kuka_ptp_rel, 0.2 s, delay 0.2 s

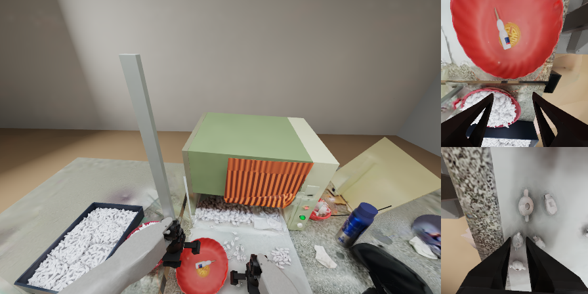R joints 0 -12 27 88 75 -26 82, 419 -94 15, -2 1 -100, 100 0 -2, 28. L joints 17 45 -42 -101 -41 36 83, 471 242 152, 0 0 -100, -100 0 0, 70. Torso joints -158. Base. Camera 152 60 912, 85 1 -53, 2 -100 2

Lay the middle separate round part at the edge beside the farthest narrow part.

R: PTP_REL {A1 -0.03, A2 -0.21, A3 -0.02, A4 0.68, A5 0.34, A6 -0.35, A7 0.93}
R: GRIP(27.4)
L: GRIP(70.2)
